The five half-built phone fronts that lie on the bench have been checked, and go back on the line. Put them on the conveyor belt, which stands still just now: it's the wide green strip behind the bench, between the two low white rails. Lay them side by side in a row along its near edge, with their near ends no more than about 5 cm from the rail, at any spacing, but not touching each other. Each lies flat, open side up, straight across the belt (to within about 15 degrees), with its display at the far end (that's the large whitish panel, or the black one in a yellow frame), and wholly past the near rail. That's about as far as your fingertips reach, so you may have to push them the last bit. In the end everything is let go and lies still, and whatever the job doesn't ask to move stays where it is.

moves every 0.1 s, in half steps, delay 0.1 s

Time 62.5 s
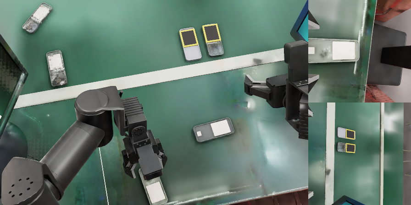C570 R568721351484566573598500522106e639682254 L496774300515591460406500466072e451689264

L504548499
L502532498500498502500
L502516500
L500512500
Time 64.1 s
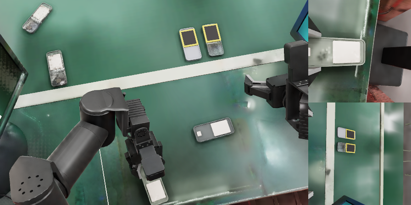C570 R568721351484566573598500522106e639682254 L497774300514591460406500466049e452689265

hold
hold
L493496507498486500490
L486492516498472500490
L477492521498464500490
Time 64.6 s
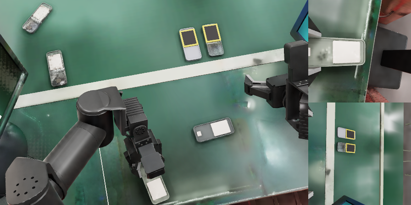C570 R568721351484566573598500522106e639682254 L496773302518590461410500456049e448689263

L477492523498462498490
L475492523498460500490
L475494523500460500490
L477494523500462498490
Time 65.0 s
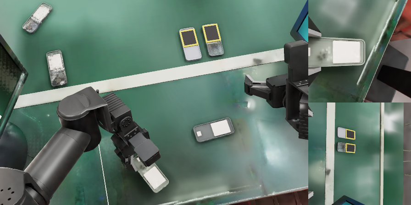C570 R568721351484566573598500522106e639682254 L491772307529590468426500433049e440690259

L477494523498460498490
L477494523498460498490
L475496523498462498490
L475496523498460500490
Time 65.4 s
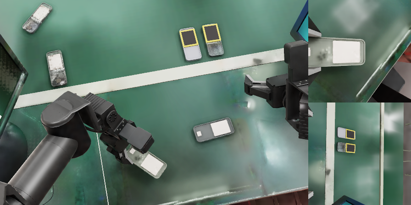C570 R568721351484566573598500522106e639682254 L487771313538589477449500414049e434691254

L477496523498460500490
L477496521500462498490
L477498523500462498490
L477498521498460498490
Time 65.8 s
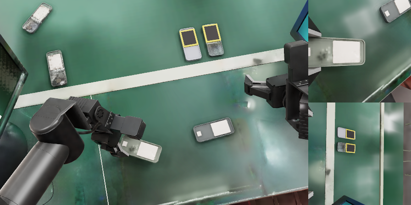C570 R568721351484566573598500522106e639682254 L482770319544589489476500403049e430692249

L477498523498460498490
L477498523500462498490
L477498523500462498490
L477498521498462498490e503518476
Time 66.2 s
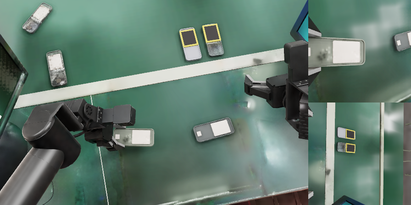C570 R568721351484566573598500522106e639682254 L477770325546589503505500400049e428694245

L477500523498460498490e507520479
L483500522501460496490
L483498522501462496490
L483500524500462498490
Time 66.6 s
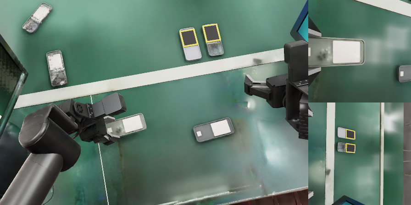C570 R568721351484566573598500522106e639682254 L471770330544588516534500406049e429697242

L483500524500462498490
L485498524501462496490
L481498524501460496490
L483500524501462496490
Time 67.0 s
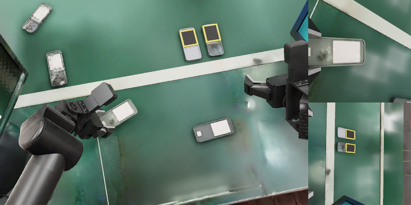C570 R568721351484566573598500522106e639682254 L466770336538588529560501420049e432700241

L485500524501462496490
L482502526500460498490
L482502526500460498490
L485502524501462496490
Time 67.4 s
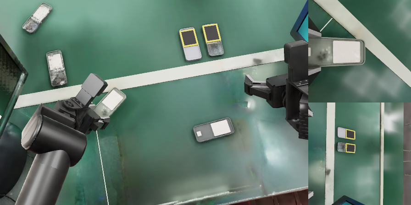C570 R568721351484566573598500522106e639682254 L461771342528587540580502440049e438703241

L485504524501462496490
L483504524501460496490
L486504526501460496490
L486506526501460496490
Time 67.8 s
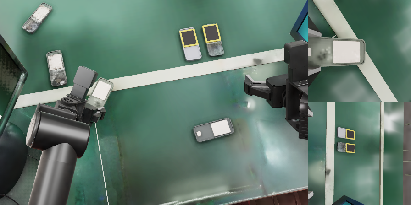C570 R568721351484566573598500522106e639682254 L456772348516587547594502466049e447705244

L486504526501462496490
L484502528501462496490e535492527
L484502530503460496490e530488528
L480502532502460498490
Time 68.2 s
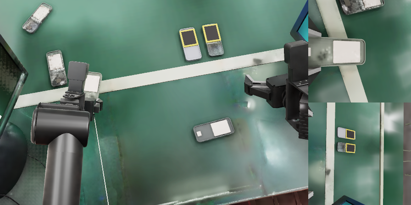C570 R568721351484566573598500522106e639682254 L451774353502586551600501495049e455704248

L485504532503462496490
L487506535503470496490
L481510538500480498490
L481510536500490500490
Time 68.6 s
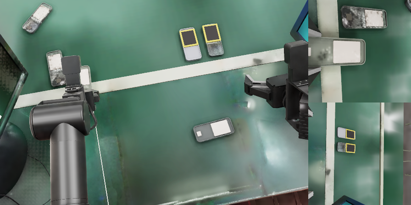C570 R568721351484566573598500522106e639682254 L447777359491586550599500517049e459700255

L485506536
L490506527
L495502522
L498500516e487470524
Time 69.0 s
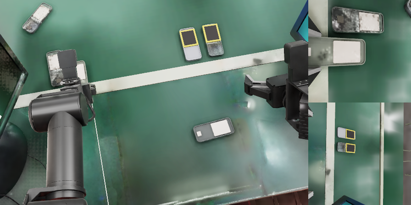C570 R568721351484566573598500522106e639682254 L445779364490586550598500519049e458693263

L498498512e487476518
L485496506499502504514
L494496503500502502511
L497496504502500500508
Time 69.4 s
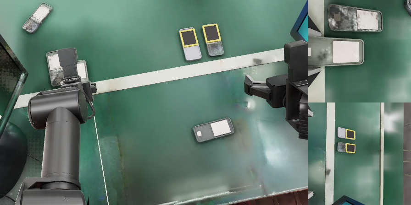C570 R568721351484566573598500522106e639682254 L445780365491586550598500518058e456689265

L498496502
hold
hold
hold
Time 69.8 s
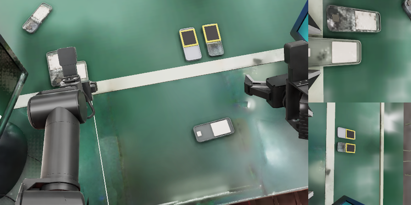C570 R568721351484566573598500522106e639682254 L445779365490586551598500518059e456692263

L504496488514500502500
L505494475530500504500
L505512452531500506500
L507520446531500506500
